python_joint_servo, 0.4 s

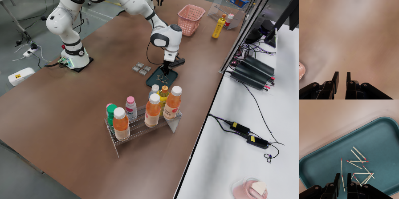R joints 20 39 -2 -100 0 137 48, 624 -307 46, -1 -1 -100, -48 -88 1, 16. L joints -58 -9 4 -129 0 125 2, 320 124 292, 4 -7 -100, -80 -60 1, 18. Camera 888 -1139 884, -24 54 -81, 87 49 6
right.servo_j([0.348, 0.677, -0.026, -1.746, -0.006, 2.400, 0.846])
right.gripper.move(0.016)
left.servo_j([-1.010, -0.158, 0.077, -2.259, 0.001, 2.176, 0.033])
left.gripper.move(0.018)

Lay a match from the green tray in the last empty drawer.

right.servo_j([0.343, 0.750, -0.025, -1.694, -0.002, 2.429, 0.844])
